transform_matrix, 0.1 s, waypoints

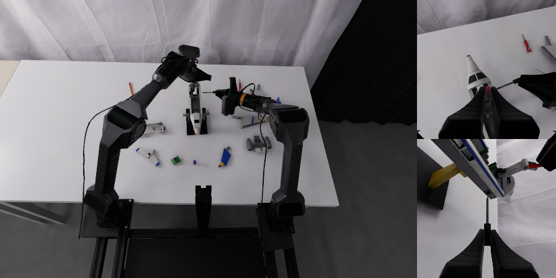R 509 -81 102, 55 76 -35, 50 4 87, 9. L 507 22 197, 53 -20 -82, -29 -96 5, 8. Camera -191 -29 918, 49 -1 -87, 2 -100 2
right matrix: -0.669 0.497 0.552 0.509 0.654 0.042 0.755 -0.081 0.353 0.867 -0.353 0.102; gripper: 0.009
left matrix: 0.795 -0.287 0.534 0.507 -0.207 -0.957 -0.205 0.022 0.570 0.052 -0.820 0.197; gripper: 0.008

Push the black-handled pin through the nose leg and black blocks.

right matrix: -0.664 0.497 0.558 0.510 0.660 0.038 0.751 -0.082 0.351 0.867 -0.353 0.103; gripper: 0.000
left matrix: 0.796 -0.282 0.536 0.510 -0.194 -0.957 -0.215 0.021 0.574 0.067 -0.816 0.195; gripper: 0.000
